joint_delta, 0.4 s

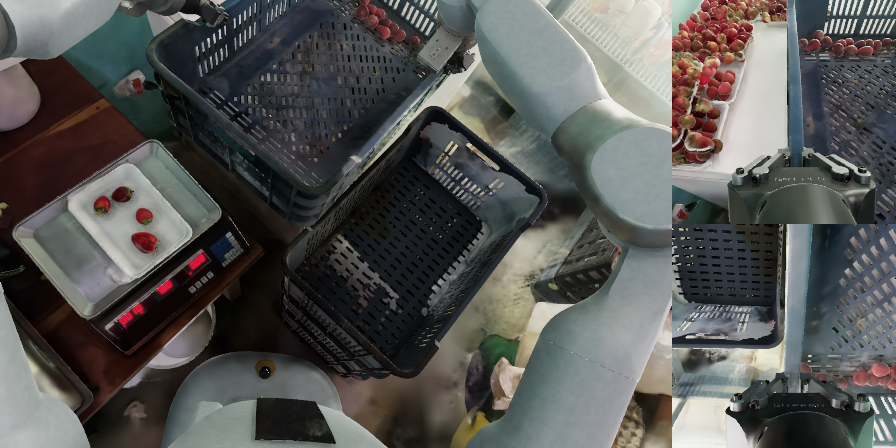R joints -135 -76 76 51 5 23 -62, 736 -255 322, 35 -24 -91, 57 82 0, 12. L joints 128 70 -45 -61 -131 19 27, 761 182 319, 53 -36 -77, -56 -83 0, 12. Camera 140 45 989, 33 -15 -93, 8 -98 19

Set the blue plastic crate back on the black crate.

R561565492597494489493488 L437495479411489512444488
